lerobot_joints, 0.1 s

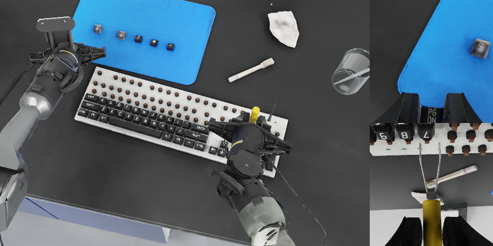R joints 33 114 -81 -59 34 -97, 482 -100 119, 77 -7 -63, 8 100 -1, 14. L joints -2 132 -102 35 27 -46, 596 333 60, 66 24 -71, 32 -95 -2, 16. Camera 114 -38 990, 36 8 -93, 21 -98 0
{"right_j1.pos": 33.1, "right_j2.pos": 114.3, "right_j3.pos": -80.6, "right_j4.pos": -59.4, "right_j5.pos": 33.8, "right_j6.pos": -97.0, "right_grip.pos": 14, "left_j1.pos": -2.4, "left_j2.pos": 132.0, "left_j3.pos": -102.0, "left_j4.pos": 34.5, "left_j5.pos": 26.9, "left_j6.pos": -46.1, "left_grip.pos": 16}

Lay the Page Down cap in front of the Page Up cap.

{"right_j1.pos": 33.1, "right_j2.pos": 114.3, "right_j3.pos": -80.6, "right_j4.pos": -59.4, "right_j5.pos": 33.8, "right_j6.pos": -97.0, "right_grip.pos": 0, "left_j1.pos": -1.0, "left_j2.pos": 132.6, "left_j3.pos": -103.3, "left_j4.pos": 24.3, "left_j5.pos": 18.6, "left_j6.pos": -27.8, "left_grip.pos": 0}
